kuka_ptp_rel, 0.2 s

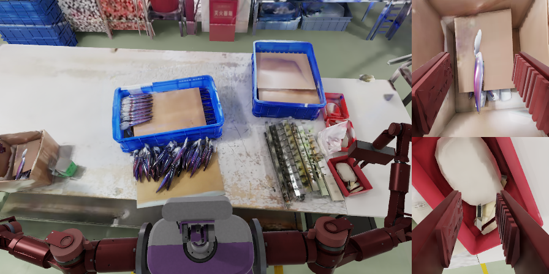R joints 154 -16 -122 -68 69 117 4, 412 -769 122, 0 -1 -100, -33 -94 1, 24. L joints 19 19 -54 -53 -73 84 20, 496 939 253, 53 5 -85, 9 -100 0, 43. Camera -144 -26 1221, 57 0 -82, -3 -100 -2

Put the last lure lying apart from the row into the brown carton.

END
